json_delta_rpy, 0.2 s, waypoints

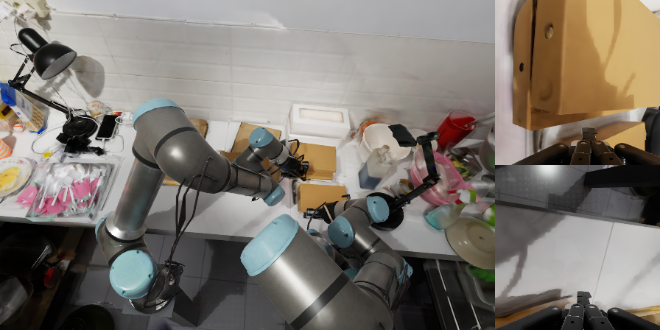R 298 -219 43, 27 49 -83, -15 87 47, 0. L 457 -209 62, 0 -64 -76, 0 -76 64, 0. Camera -165 -1 1015, 57 2 -82, 7 -100 2

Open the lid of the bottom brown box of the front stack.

{"right": {"position": {"x": 0.9, "y": 0.5, "z": -7.3}}, "left": {"position": {"x": 1.3, "y": -0.3, "z": -6.0}, "rotation": {"roll": -0.1, "pitch": -0.1, "yaw": 0.0}}}
